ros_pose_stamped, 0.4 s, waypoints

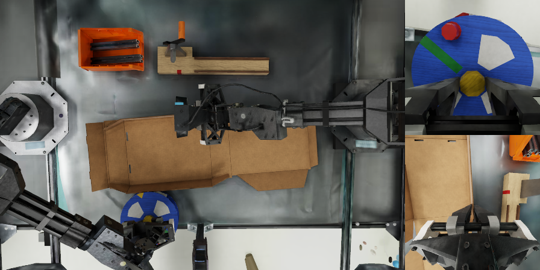R 8 9 46, 7 43 -90, 100 3 9, 2. L -282 140 79, 1 1 -100, -14 99 1, 30. Camera -22 5 864, -3 -1 -100, 0 -100 1
right_pose: {position: {x: 0.0080, y: 0.0086, z: 0.0465}, orientation: {x: -0.673, y: -0.705, z: -0.185, w: 0.126}}
right_gripper: {position: 0.0025}
left_pose: {position: {x: -0.2823, y: 0.1397, z: 0.0793}, orientation: {x: -0.069, y: 0.998, z: 0.004, w: 0.003}}
left_gripper: {position: 0.0298}

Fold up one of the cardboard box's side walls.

right_pose: {position: {x: 0.0089, y: 0.0067, z: 0.0405}, orientation: {x: -0.673, y: -0.706, z: -0.182, w: 0.121}}
right_gripper: {position: 0.0000}
left_pose: {position: {x: -0.2632, y: 0.1371, z: 0.0849}, orientation: {x: -0.074, y: 0.997, z: -0.003, w: 0.004}}
left_gripper: {position: 0.0000}
